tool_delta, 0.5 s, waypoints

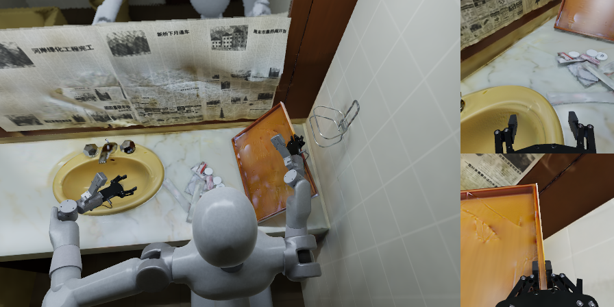R 277 1050 627, 12 32 94, 69 -70 16, 9. L -451 1154 457, 65 43 63, 70 0 -71, 71. Camera 1320, 0 89 46, 100 0 0

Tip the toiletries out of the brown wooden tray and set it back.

R426484525505492526491 L500500500500500500500
